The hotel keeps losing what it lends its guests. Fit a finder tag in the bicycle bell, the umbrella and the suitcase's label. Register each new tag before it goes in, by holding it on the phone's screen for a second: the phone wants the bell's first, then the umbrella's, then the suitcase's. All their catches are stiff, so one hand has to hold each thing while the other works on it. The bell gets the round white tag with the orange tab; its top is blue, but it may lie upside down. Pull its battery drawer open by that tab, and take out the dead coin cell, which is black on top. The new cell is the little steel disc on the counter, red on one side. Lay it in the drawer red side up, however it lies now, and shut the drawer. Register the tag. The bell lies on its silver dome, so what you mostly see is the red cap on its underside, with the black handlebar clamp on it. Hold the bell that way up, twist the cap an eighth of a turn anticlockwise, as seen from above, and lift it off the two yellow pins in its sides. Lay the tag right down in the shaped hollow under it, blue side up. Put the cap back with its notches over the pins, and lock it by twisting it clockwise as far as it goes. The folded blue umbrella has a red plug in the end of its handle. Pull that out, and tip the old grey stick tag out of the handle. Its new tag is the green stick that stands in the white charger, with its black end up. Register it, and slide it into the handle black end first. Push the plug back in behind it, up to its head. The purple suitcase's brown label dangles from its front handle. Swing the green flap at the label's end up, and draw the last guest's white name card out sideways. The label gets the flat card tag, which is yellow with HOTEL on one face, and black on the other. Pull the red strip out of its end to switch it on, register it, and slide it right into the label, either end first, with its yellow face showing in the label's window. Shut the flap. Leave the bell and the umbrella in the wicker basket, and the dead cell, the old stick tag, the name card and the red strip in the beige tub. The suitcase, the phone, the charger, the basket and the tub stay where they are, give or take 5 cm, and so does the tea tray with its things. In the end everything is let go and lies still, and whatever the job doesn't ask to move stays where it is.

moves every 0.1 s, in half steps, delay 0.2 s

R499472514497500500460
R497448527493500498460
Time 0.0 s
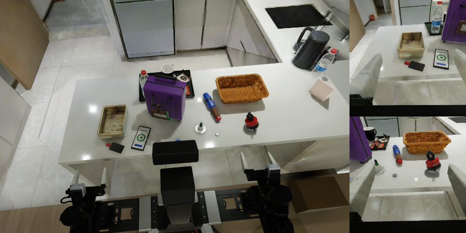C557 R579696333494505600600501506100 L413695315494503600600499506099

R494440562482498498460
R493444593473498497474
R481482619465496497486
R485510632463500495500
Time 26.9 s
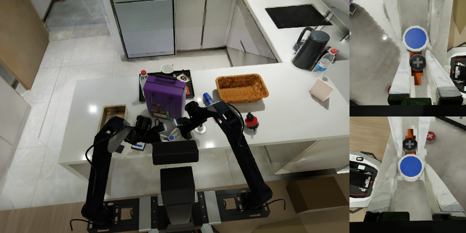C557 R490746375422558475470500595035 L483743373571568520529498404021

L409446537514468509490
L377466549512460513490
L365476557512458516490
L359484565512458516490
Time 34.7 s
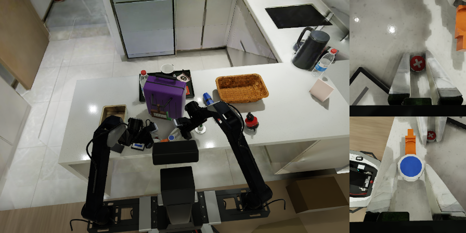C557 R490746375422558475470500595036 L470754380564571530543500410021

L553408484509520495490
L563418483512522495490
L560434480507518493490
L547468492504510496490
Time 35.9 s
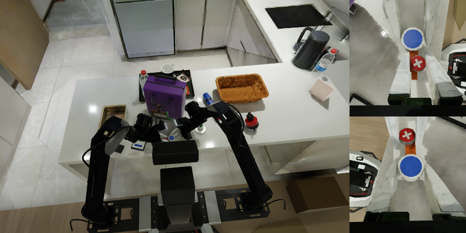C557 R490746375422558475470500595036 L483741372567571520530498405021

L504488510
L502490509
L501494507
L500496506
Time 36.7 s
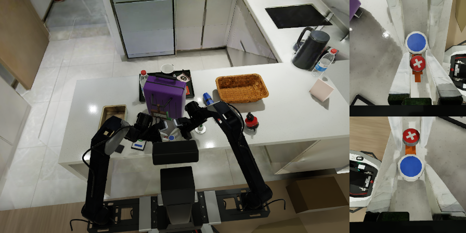C557 R490746375422558475470500595036 L484740374568570522531500405021

hold
L500510497
L500520497
L499528496
L497536494
L499528496
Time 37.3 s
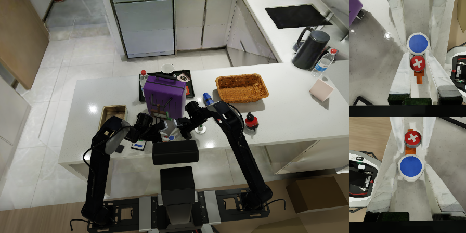C557 R490746375422558475470500595036 L484741374568569523531501405021

L497520497
L497510497
L497506497
L499504499
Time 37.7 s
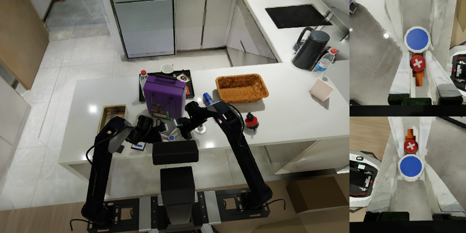C557 R490746375422558475470500595036 L484745374568570522531500405021

L499504499
L499504499
L499504499
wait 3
L499502499499500501514
L499502499499500501514
L499500501500500500511
hold
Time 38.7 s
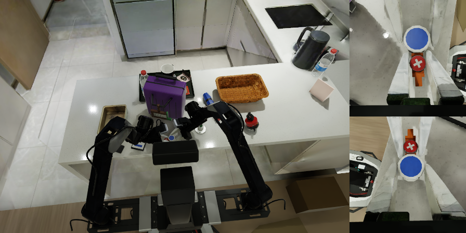C557 R490746375423558475470500595036 L484745374568570522531500405028

hold
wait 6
L483502494502500490500
L465506488504500480500
L458508489502498487500
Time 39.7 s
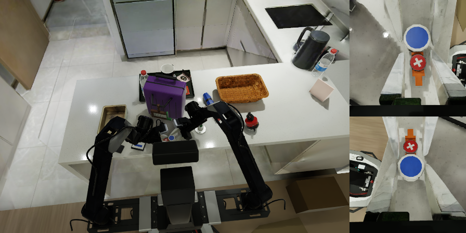C557 R490746375423558475470500595036 L484745374569569522530500405034

L465506491
L482500495
L490498495
L494498500
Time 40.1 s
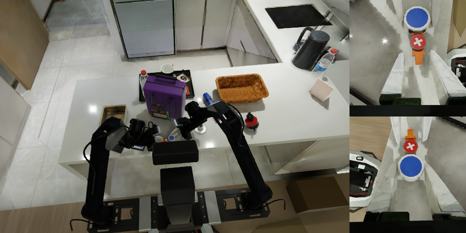C557 R490746375423558475470500595036 L477747372574564522530498405034

L497496500
L499496501
L500496500
L500496500
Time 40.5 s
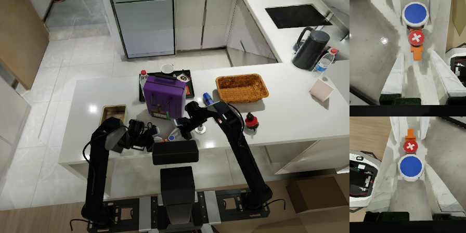C557 R490746375423558475470500595036 L476747371574564522530498405034

L501496501
hold
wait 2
L500498500500500500466
L500498500500500500466
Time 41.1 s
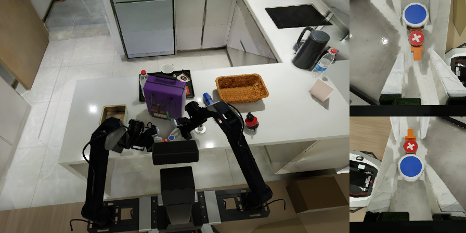C557 R490746375423558475470500595036 L476747371574564522530498405034

L500500500500500500481
L500500500500500500493
L500500500500500500493
L500500500500500500493
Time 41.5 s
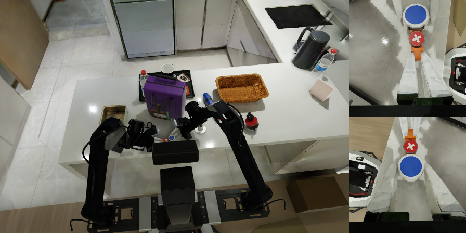C557 R490746375423558475470500595036 L476746371574564523530499405008

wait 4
L514502504
L529504506499500501493
L539502510
L543500509
R497500497 L536500507
L532500506
L525500504
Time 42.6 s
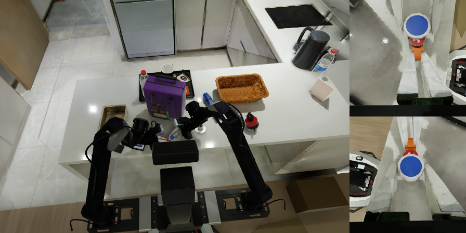C557 R491746376422558476471500596036 L481747374573564523531499405008

L521500502
L514500501
L513500499
L510500499
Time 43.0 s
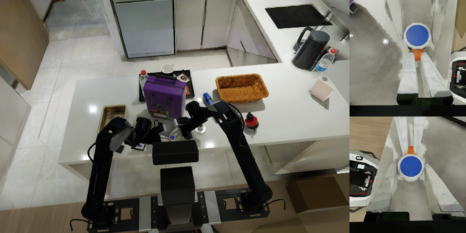C557 R491746376422558476471500596036 L484747374573564523531499405008

L510500499
L510500499
L510500499
L507500499
L507498499
L507498499
L506498500
